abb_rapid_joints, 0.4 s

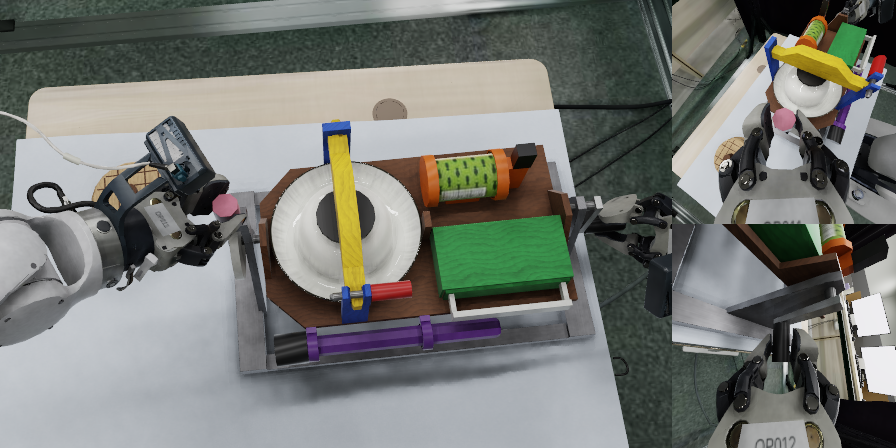R joints -13 -25 -27 -65 -83 -4 -59, 479 -301 90, 38 86 -34, 63 2 77, 25. L joints -35 -35 62 -109 2 -18 9, 464 151 246, 43 -75 -50, -86 -50 0, 30. Camera 129 62 1014, 37 -3 -93, -7 -100 0
T_ROB_R: MoveAbsJ [-13.5,-24.6,-27.0,-64.8,-82.9,-3.7,-58.5], vmax, fine, tool0;
T_ROB_R: g_MoveTo 24.5;
T_ROB_L: MoveAbsJ [-35.0,-34.6,62.1,-108.6,2.2,-18.4,9.2], vmax, fine, tool0;
T_ROB_L: g_MoveTo 30.5;

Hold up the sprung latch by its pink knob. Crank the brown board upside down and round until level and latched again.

T_ROB_R: MoveAbsJ [-13.5,-24.7,-27.0,-64.6,-82.9,-4.0,-58.7], vmax, fine, tool0;
T_ROB_R: g_MoveTo 0.0;
T_ROB_L: MoveAbsJ [-37.8,-33.4,62.2,-109.8,0.7,-18.9,6.9], vmax, fine, tool0;
T_ROB_L: g_MoveTo 0.0;
